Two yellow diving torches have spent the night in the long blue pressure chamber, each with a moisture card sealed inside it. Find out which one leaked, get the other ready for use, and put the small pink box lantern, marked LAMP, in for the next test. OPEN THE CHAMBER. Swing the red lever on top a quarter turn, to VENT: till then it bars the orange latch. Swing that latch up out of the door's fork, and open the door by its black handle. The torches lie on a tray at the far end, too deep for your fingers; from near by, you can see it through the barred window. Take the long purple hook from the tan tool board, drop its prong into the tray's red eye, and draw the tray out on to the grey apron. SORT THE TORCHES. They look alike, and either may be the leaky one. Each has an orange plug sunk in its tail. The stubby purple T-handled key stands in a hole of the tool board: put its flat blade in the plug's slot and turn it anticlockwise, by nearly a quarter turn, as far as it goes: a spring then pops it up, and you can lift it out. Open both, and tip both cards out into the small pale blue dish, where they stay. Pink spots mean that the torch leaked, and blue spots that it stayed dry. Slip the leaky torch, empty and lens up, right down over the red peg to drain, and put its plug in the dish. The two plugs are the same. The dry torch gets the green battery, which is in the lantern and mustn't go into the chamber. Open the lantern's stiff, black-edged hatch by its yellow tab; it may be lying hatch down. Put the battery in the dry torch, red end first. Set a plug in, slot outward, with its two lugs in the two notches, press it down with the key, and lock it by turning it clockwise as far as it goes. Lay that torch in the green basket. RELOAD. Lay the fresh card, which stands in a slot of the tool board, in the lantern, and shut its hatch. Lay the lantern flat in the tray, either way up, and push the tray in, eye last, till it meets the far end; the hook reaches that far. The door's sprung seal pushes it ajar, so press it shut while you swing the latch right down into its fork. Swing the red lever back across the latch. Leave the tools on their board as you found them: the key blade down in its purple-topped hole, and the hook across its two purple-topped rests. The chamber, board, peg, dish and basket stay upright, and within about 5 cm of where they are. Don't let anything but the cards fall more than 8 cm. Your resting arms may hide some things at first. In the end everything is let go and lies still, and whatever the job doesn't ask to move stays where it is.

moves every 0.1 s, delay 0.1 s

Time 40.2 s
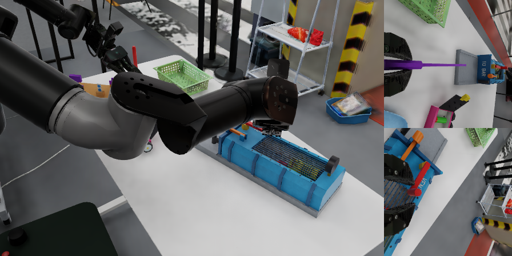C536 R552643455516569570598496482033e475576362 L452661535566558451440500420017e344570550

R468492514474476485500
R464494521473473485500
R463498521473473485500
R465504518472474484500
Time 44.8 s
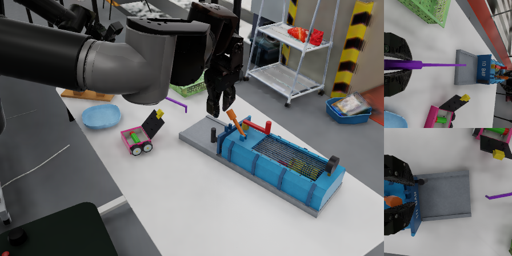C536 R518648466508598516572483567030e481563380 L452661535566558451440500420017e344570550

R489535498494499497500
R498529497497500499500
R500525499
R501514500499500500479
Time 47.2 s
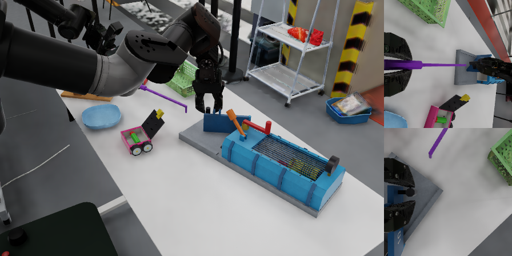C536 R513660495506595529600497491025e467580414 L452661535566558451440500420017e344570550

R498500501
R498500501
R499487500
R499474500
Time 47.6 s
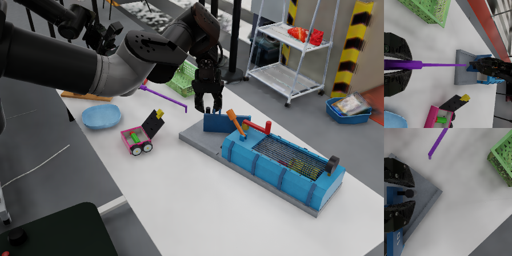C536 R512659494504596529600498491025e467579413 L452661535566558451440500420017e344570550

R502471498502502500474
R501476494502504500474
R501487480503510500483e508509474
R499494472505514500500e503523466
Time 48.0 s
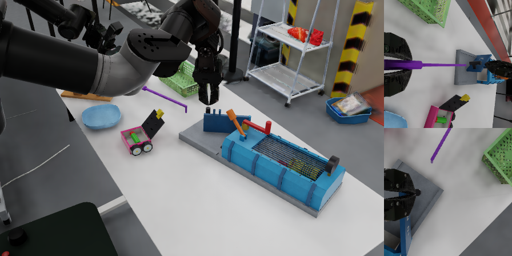C536 R512650491507595531599498483000e470579407 L452661535566558451440500420017e344570550

R500502469505514500500
R497506476505512501500
R500514484503508501500
R506522490502505500500
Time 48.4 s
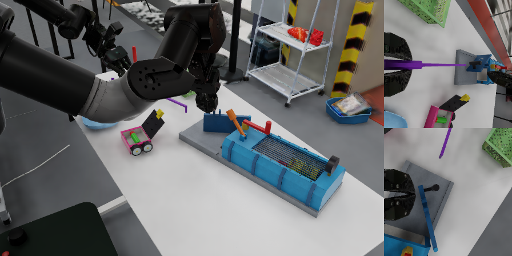C536 R513652480514593534594499466000e470586396 L452661535566558451440500420017e344570550

R501525499
R502523500e501499496
R501513514503504499500e499501502
R504505523506506497500
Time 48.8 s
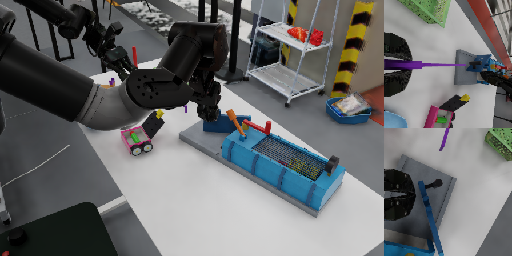C536 R513660482515592536593500463000e469589394 L452661535566558451440500420017e344570550

R503502537513510495500
R508502542517515492500
R512504541518516492500
R518504539517515491500
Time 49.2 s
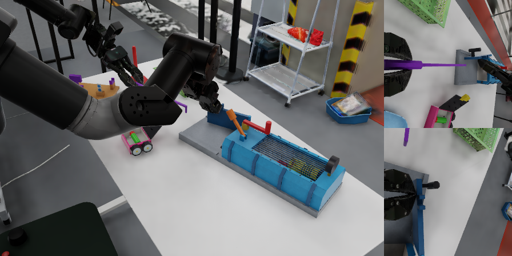C536 R519659500535578551584499445000e461598397 L452661535566558451440500420017e344570550

R519504528513512492500e487511506
R515506519509509495500e494504506
R510505507503504497500
R501503502
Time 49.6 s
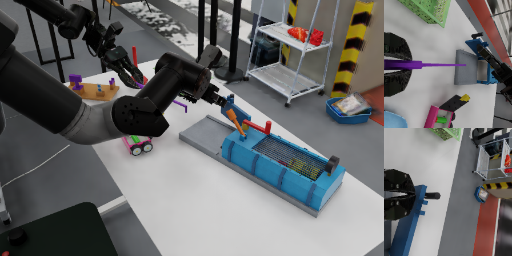C536 R525661509548567556576501435000e456602400 L452661535566558451440500420017e344570550

hold
hold
R497486497499499501500
R494471494497498501500
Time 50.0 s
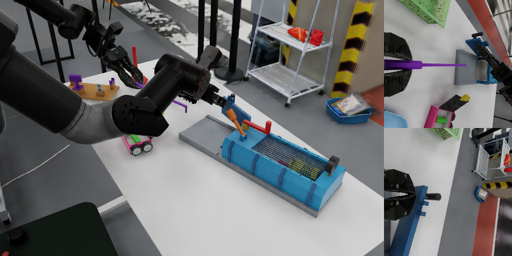C536 R525660508548568556576500435000e457602400 L452661535566558451440500420017e344571550

R496454487497496501540 L510501491
R495451479497493502540 L521503482499501499490
R501452462495491501535e527479470 L534502469498502498490
R502455450493488501516 L540504467499502498490
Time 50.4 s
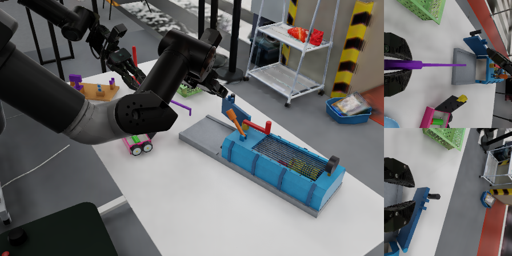C536 R521646500540574555581500442030e462598394 L458662530566557451440500420017e348572549

R504465440491486501506 L542504463
R501472438491485502500 L543504464499502499490
R500481434490485502500 L543503464499503498490
R500485433490484502500 L543504465e534519485
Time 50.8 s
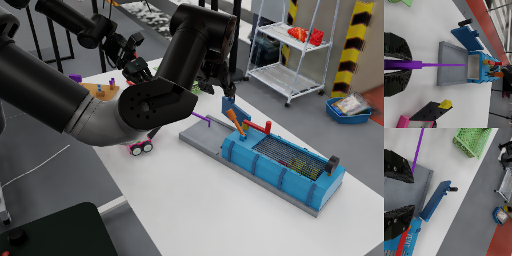C536 R520632472522583552593498463041e473582373 L477664514565555447437500422017e363578546

R500489431489484502500e511446445 L532503473499501499490e525516486
R500491430488484501500e504446449 L523502479
R500493430488484501500 L510503492
R497494432489484502500 L503501497
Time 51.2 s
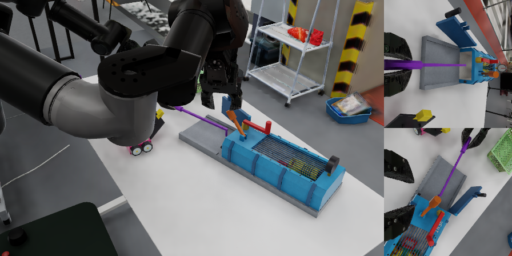C536 R519628444507590542599498487041e475564353 L487665505565554446436500423017e371582542

R498496448491489502500
R499498464494493501500
R498499485497496501500
R500500494
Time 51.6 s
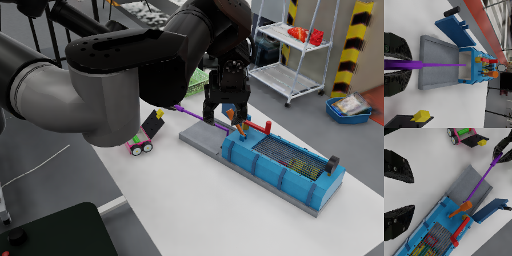C536 R518627428500594534600500499041e473556344 L487665506565554446436500423017e372583542

hold
hold
hold
L512500490
L523501479
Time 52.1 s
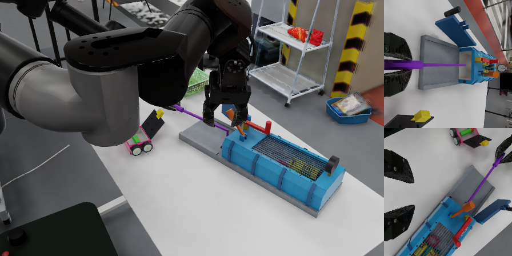C536 R518627428500594534600500500041e473556344 L487665505565554447437500423017e373583541

L533499466
L538498463
L538496463500499499490
L536495463499498499490
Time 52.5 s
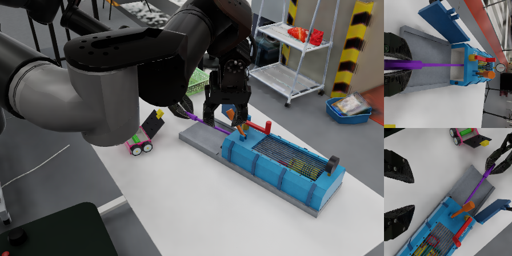C536 R518627428500594534600500500041e473556344 L500666493565554447437500422017e383586535

L532496466
L530497468500498499490
L526498474e518508478
L522498476
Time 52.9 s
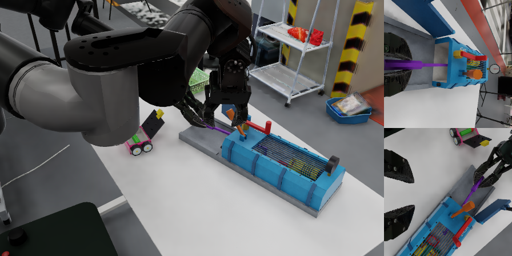C536 R518627428500594534600500500041e473556344 L514664478568553449439501421017e395588525

L518499480499498500490
L515500482
L508500489
L502500496
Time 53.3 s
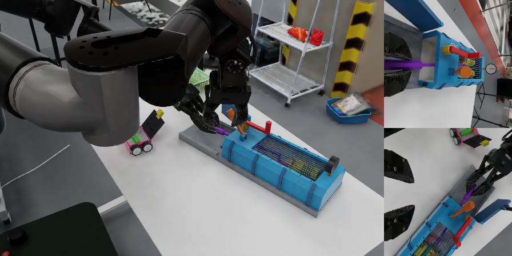C536 R518627428500594534600500500041e473556344 L520664471568552449440500420017e399590518

L500504501501500502490
L500508501502500503490
L501508499502500502490
L500508498502501502490
